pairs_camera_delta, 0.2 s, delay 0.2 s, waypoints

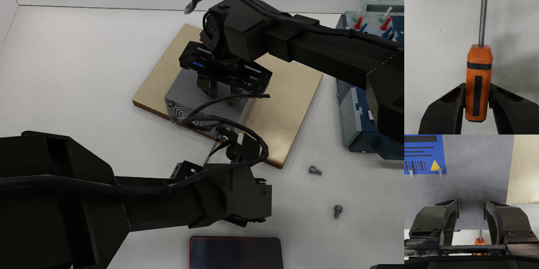R 38 -72 653, 1 42 91, 89 41 -20, 29. L -20 110 644, -43 10 89, 77 55 31, 24. Camera 677, -4 -44 -89

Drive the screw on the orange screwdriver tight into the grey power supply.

R: position x=+2 y=+17 z=+8 rotation rx=-1.7 ry=+0.5 rz=-1.5 grip=+1 | L: position x=-2 y=+4 z=-2 rotation rx=+7.4 ry=-13.0 rz=+6.9 grip=-24
